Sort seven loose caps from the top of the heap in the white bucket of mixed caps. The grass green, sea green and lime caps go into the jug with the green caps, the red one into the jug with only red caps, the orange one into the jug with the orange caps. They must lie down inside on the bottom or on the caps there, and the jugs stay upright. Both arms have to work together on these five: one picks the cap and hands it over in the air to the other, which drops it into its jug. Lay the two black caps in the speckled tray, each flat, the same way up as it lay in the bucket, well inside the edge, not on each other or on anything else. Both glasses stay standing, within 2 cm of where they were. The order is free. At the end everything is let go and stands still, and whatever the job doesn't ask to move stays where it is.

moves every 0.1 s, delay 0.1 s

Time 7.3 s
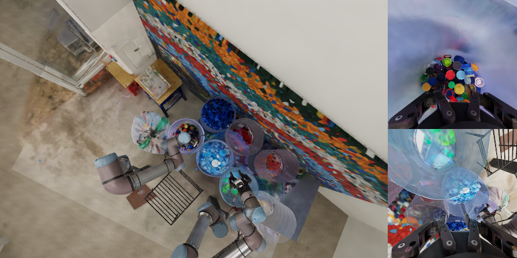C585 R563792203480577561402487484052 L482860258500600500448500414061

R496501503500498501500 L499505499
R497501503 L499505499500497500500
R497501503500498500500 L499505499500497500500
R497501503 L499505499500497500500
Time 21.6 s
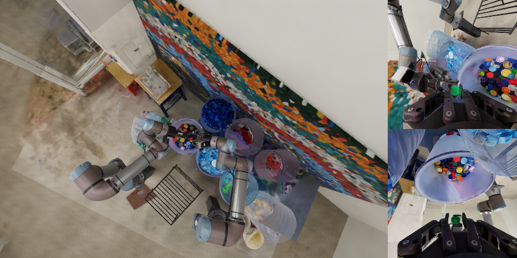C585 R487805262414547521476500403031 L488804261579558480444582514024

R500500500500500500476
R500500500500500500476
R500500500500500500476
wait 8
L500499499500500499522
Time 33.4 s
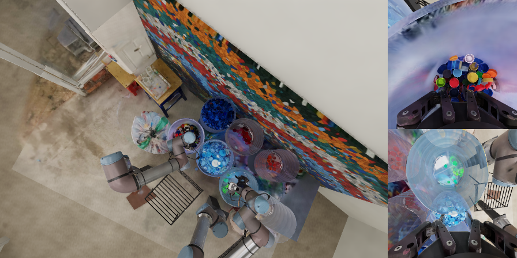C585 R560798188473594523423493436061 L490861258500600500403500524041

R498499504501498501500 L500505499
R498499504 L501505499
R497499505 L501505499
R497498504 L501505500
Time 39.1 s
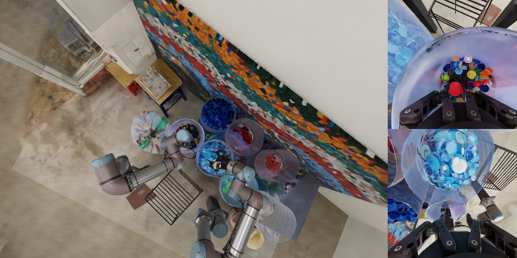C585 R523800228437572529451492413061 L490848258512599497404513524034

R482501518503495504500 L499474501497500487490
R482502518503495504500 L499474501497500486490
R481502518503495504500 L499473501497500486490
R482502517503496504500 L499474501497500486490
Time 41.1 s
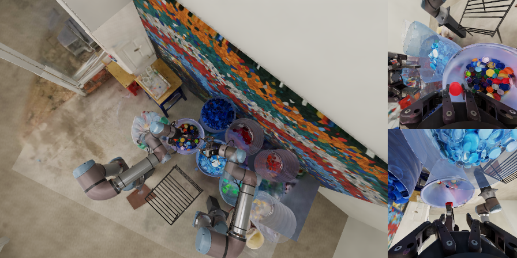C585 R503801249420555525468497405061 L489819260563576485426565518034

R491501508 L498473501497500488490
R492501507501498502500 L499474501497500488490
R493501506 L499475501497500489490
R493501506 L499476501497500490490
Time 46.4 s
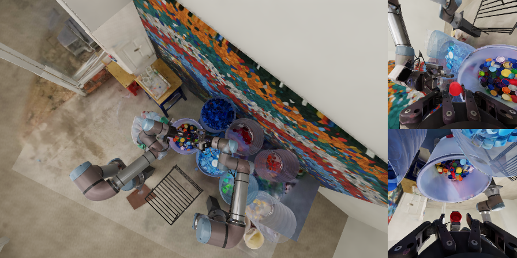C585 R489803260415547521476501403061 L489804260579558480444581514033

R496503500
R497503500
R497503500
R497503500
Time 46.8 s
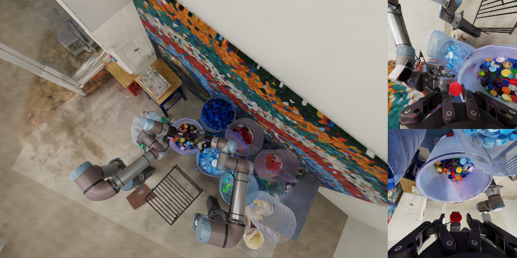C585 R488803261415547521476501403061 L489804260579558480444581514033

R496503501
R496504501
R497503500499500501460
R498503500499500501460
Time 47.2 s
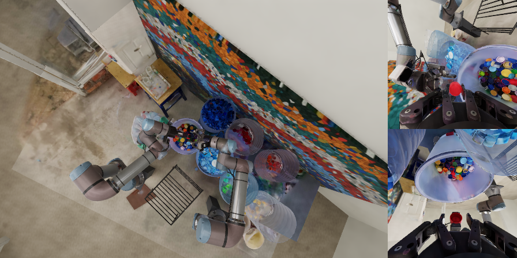C585 R487804261415547521476501403061 L489804260579558480444581514033

R499502500500500501460
hold
R500502499500500500460
R500501499500500500467
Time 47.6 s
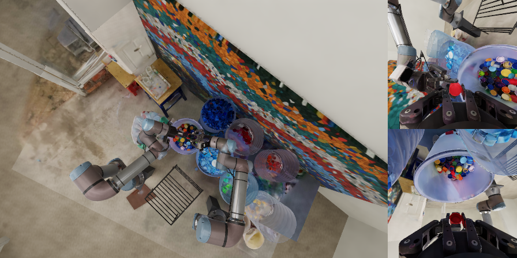C585 R487804261414547521476500403033 L489804261579558480443581514033

R500501499500500500468
R500501500500500500468
hold
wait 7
L500498500500500499521
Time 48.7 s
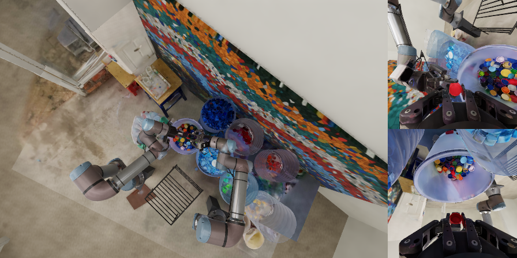C585 R487804261414547521476500403033 L489804261579558480443581514033

L500498500500500499521
L499498500500500499521
L499498500500500499521
L495495501500500499520
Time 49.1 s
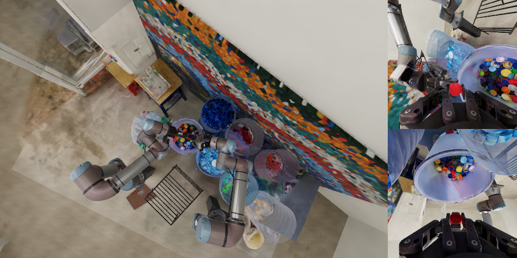C585 R487804261414546521476501403033 L489804260579558480444582514041

L490493502500500500506
L486490503
L483489504
L486490504
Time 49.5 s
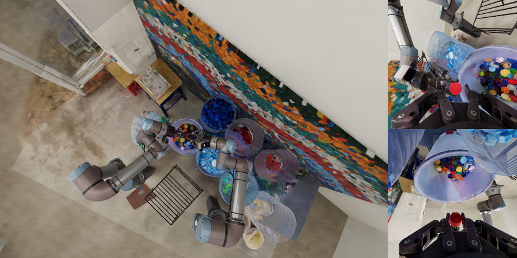C585 R487804261414547521476500403033 L487802261579558480444582513054

L490492503
L494495502
L497497501
L499498501
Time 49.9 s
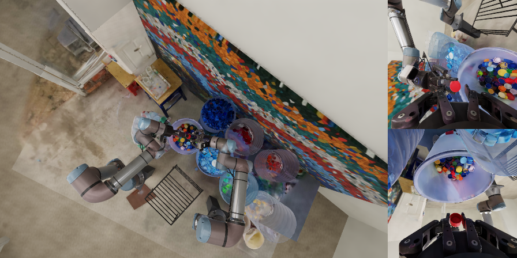C585 R487804261414547521476500403033 L484800261579558480444582513054

hold
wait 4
R513501504499502498490
R549504516497507492490
R602508528494515484490
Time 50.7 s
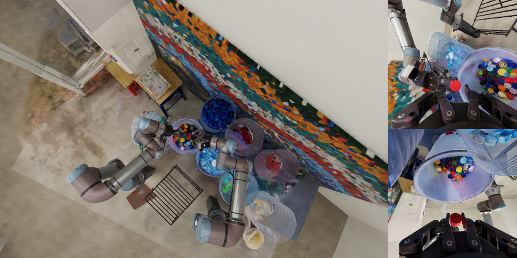C585 R487805261414547521476500403033 L484800262579558480444582514054

R662510536490523476490
R643509530491520479490
R610506520493515484490
R637505512490519482490
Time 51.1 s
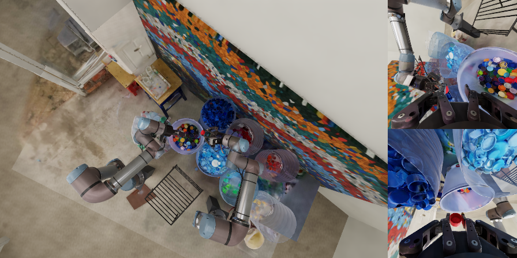C585 R516807268426561530462499407033 L484800262579558480444582514054

R605504507492515486490
R651503499489521481490
R620502496491517485490
R649499485488521481490
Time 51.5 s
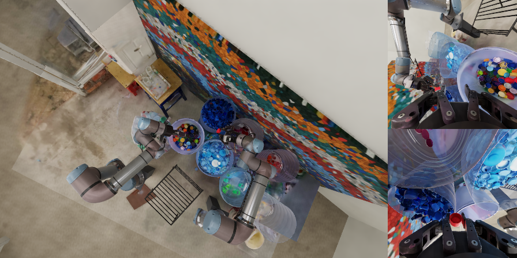C585 R540808271438571534451499413033 L484800262579558480444582514054

R614499486491516486490
R623497478490518485490
R604496478491515488490
R578497482493511491490
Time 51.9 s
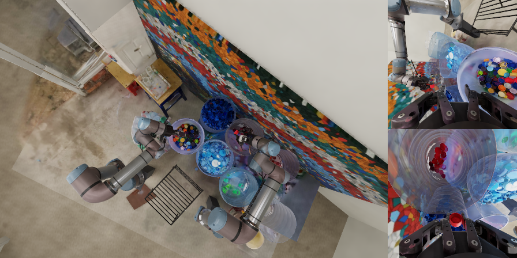C585 R575808267455582535437499422033 L484800262579558480444582514054

R551497487495508494490
R528498493497504497490
R515499496499502498490
R508500498
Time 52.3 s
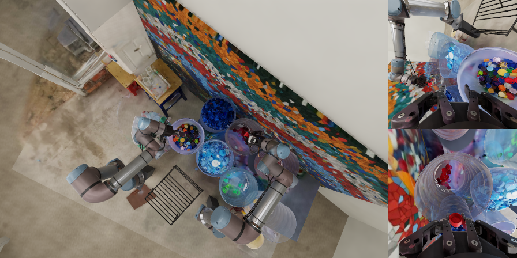C585 R589807264463586535432500427033 L484800262579558480444582514054

R504500499
R503500500
hold
hold
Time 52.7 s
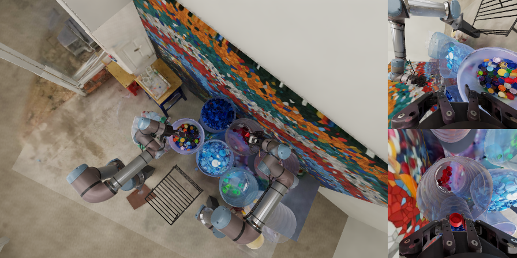C585 R591807263464587535431500428033 L484800262579558480444582514054

hold
hold
hold
R499505500494500494490 L498506499503501502481
R499510499488500488490 L497512498506503503481
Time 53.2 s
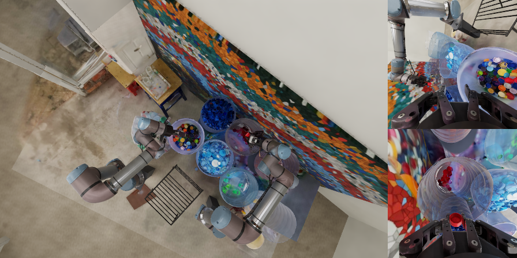C585 R591807263464587535431500428033 L484800262579558480444582514054

R500514499483500483490 L496517498508505505481
R500517498479500479490 L495520497510506507490
R501518498478500477490 L494522497511508508490
R501518498477500476490 L494523497512508509500
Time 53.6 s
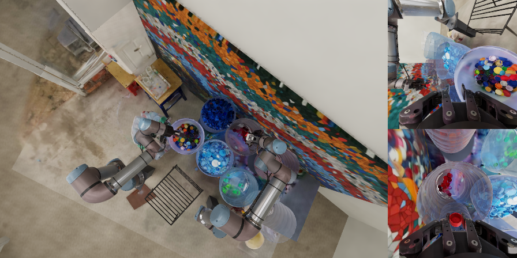C585 R591810263475594524431500428033 L483804261576562481441579520035

R501518498476500476490 L494523497513509509500
R501518498476500475490 L494523497513509509500
R501518498476500475490 L494524497513510510500
R502517498476500475490 L494524497513510510500
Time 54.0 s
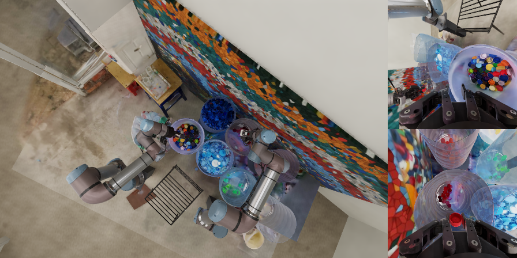C585 R592815263495600504431500428033 L482809261570569483438571532035

R502517498476500475490 L493524498513511511500
R502517498476500475490 L493523498513511511500
R501517498476500475490 L494523498513512511500
R501517498476500475490 L494522498513512511500
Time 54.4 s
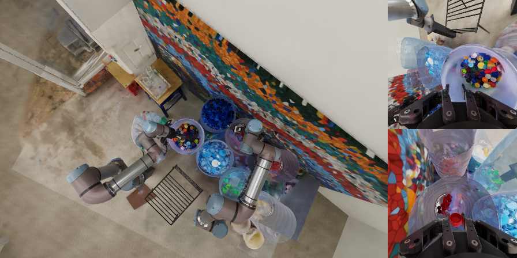C585 R592819262516598484431499428033 L480816260562577484435561545035

R500512499482500481523 L494522498512513511500
R500508500488499487523 L494522498512513511500
R500504500493499492523 L494522498512514512500
R499502500497499496523 L494522498512514512500
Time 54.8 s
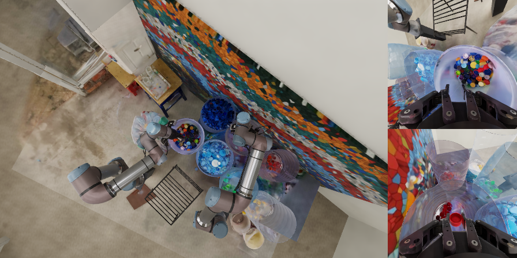C585 R593822262531590469431500428036 L478821259553584487435550557035

R499497500504500504516 L494523498511514512500
R498492501511500511500 L494523498511515512500
R498488501517500517500 L494523498510515512500
R499483501521500521500 L494523498510515513500
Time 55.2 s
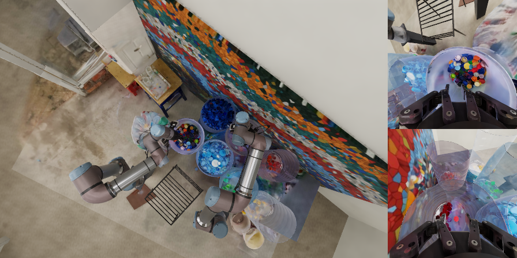C585 R592823262532590469431500428056 L477826259544589489438539568035

R498482501523500523500 L494523498509516514500
R498481502523500524500 L494523498509516516500
R498480502524500525500 L494523498508516517500
R498480502524500525500 L494523498508516518500
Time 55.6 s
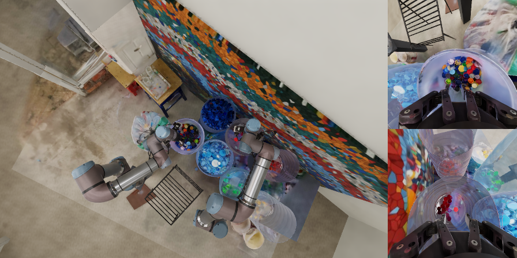C585 R592819262515598485431500428056 L475832258533594491443527578035

R498479502524500525500 L493522498507517519500
R498479502525500525500 L493522498507517519500
R498479502525500525500 L493522498506517519500
R498478502525500525500 L493522498505517520500
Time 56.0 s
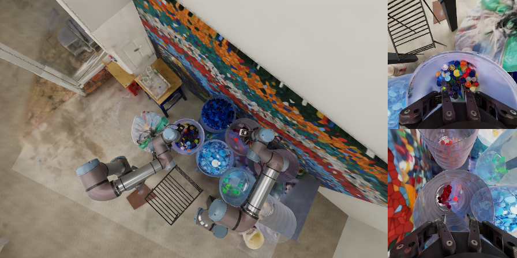C585 R592815263494600504431499428056 L474838258517598494451514586035

R498478502525500525500 L493522498504516520500
R498477501525500524500 L493522498503516520500
R493482501519499519500 L494522498502516519500
R488486500514497514500 L494522498502516519500
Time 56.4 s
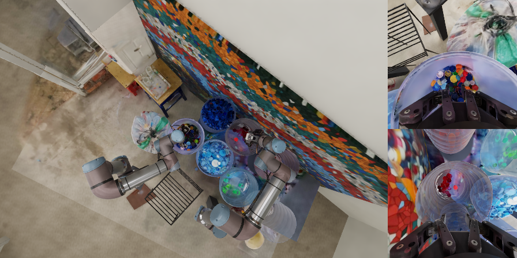C585 R591810264471592526431499428056 L471844257497600497464502593035

R483491500509496509500 L494522498501516517500
R480494499506495506500 L494522499500515515500
R480496499505495505500 L494521499499514513500
R483497499504496503500 L495517499499511510500
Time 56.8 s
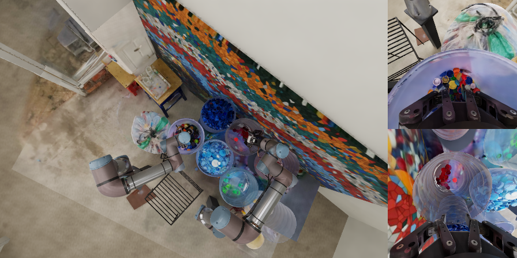C585 R587807264462586534433499426056 L470849256483598499477497597035

R483497500503496503500 L496516499499510508500
R483497500503496502500 L497514499499509507500
R484497500502496502500 L497514499498508506500
R485497499502496502500 L497513499498508505500
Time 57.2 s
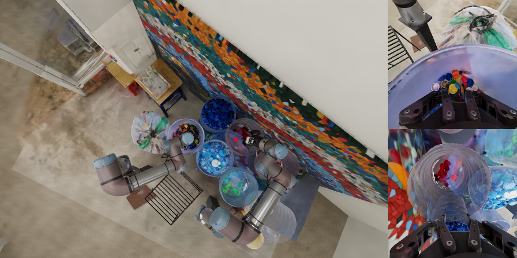C585 R584807264459585534435500424056 L468853256476597500485496599035

R486498499502496502500 L497512499498507505500
R487498499502497502500 L498511499498507504500
R487498499502497502500 L498510500499506504500
R488498499501497502500 L498509500499505503500
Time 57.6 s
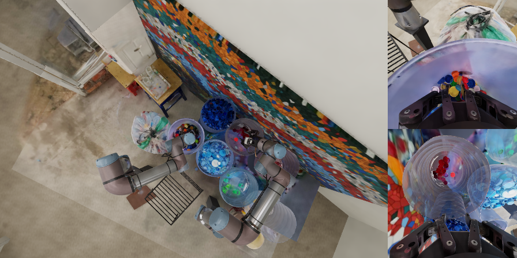C585 R581807264457583534438500422056 L467856256471596500492498600035

R491498499 L499507500499504502500
R492498499 L499506500499503502500
R493498500 L498506500499503502500
R493498500501499501500 L498506500499503502500
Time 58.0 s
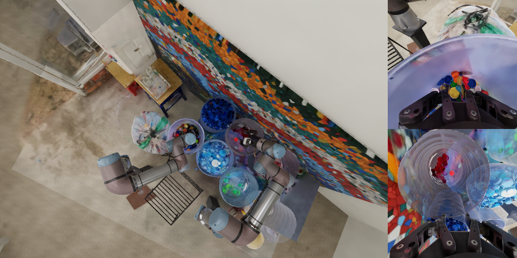C585 R579807263455583534439499421056 L467858256469595500495498600035

R493498500 L498506500499503502500
R493498500502498501500 L498506499499503502500
R494498500 L498506499499503502500
R494498500 L499505499
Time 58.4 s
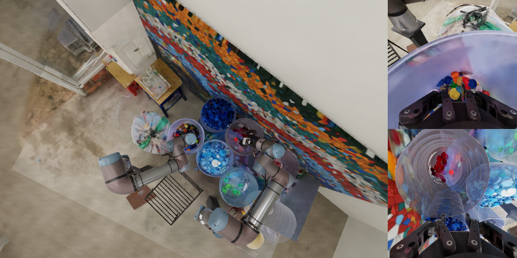C585 R577807263454582534440499420056 L467859256468595500497499600035

R494498500 L499505500
R494498500 L499505500500502501500
R494498499501499501500 L499505500
R495498499 L499505500500502501500
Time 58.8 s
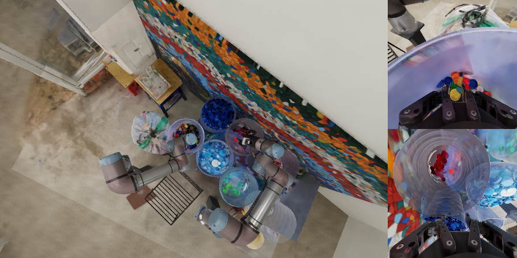C585 R576807264454582534441500419056 L466860256467594500499500600035

R495498499 L499505500500502501500
R495498499501498501500 L499504500499503501500
R494498499 L499504500
R494498500 L499504500
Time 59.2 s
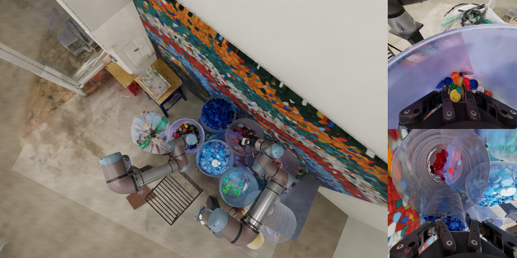C585 R575807263453582534441500419056 L466861256466594500500500600035

R495498500 L499504500499502501500
R496498500 L500503500
R497498500 L500502500
R498498500
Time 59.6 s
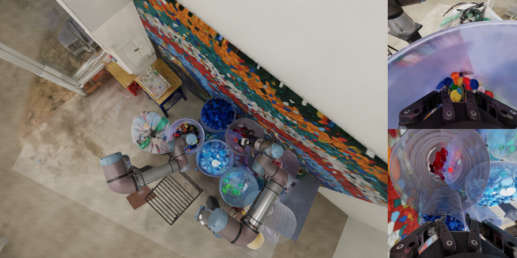C585 R574806263452581533442500418056 L466862255465594500502501600035

R499498499
hold
hold
hold
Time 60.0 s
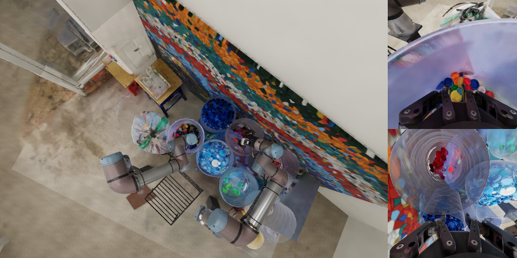C585 R574806263452581534442500418056 L465863255465594500503501600035

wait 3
R495500500501499501500 L498505500
R488500500502497502500 L496511500
R482500500502495502500 L494516500
R478499501503494503500 L492520500
R475499501503494503500 L491522500
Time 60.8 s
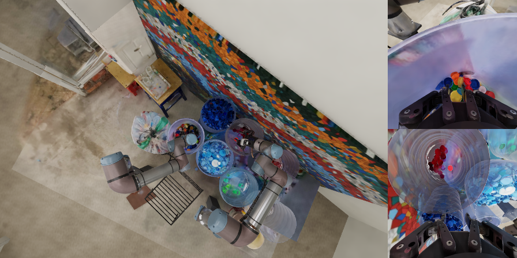C585 R572806263451580534444500417056 L465864255465594500503501600035

R477499500502494503500 L492520500
R477499500502495503500 L492519500
R477498500502495503500 L492518500
R477498500503494503500 L493516500
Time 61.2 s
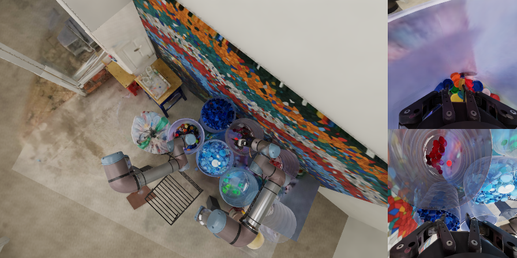C585 R566806263447578533448501415056 L464869255465594500503501600035

R476498500503494503500 L494514500
R476499500503494503500 L498510500
R476499500503494503500 L502507501
R476499500502494503500 L503504501
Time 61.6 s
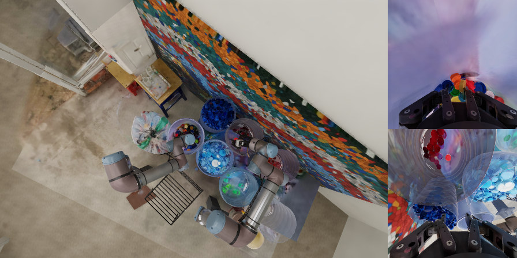C585 R561805263444576532452501412056 L463872255465594500503501600035

R475499500502494503500 L503503501
R475498500502494503500 L503501501500500500465
R474499500503494503500 L501501500500500500465
R474499500503494503500 L501500500500500500465
